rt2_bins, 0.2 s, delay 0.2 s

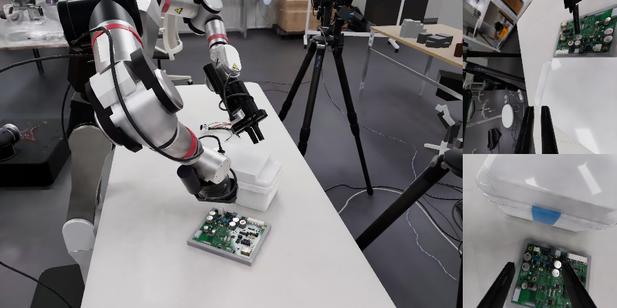R 223 -226 99, 22 48 -85, 94 -34 6, 70. L 367 -66 195, 35 -66 -67, -77 21 -61, 8. Camera 124 -1061 749, 14 85 -51, 99 -16 0

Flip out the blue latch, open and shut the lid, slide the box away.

0 126 128 128 132 129 118 53 128 128 128 128 128 128 232
